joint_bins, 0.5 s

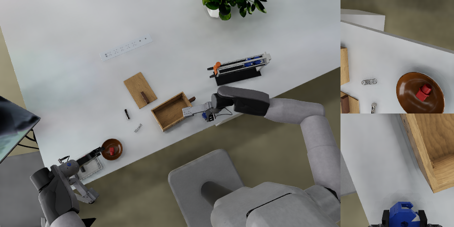R joints 59 31 -79 -86 4 66 60, 420 -93 38, 1 6 -100, 96 -28 0, 37. L joints -90 64 119 -49 83 -63 48, 450 436 141, 22 -56 -80, -15 79 -59, 35. Camera 283 172 1120, 20 -9 -98, -41 -91 0

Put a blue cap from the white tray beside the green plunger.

130 116 116 143 125 128 129 88 114 135 133 129 153 138 109 123
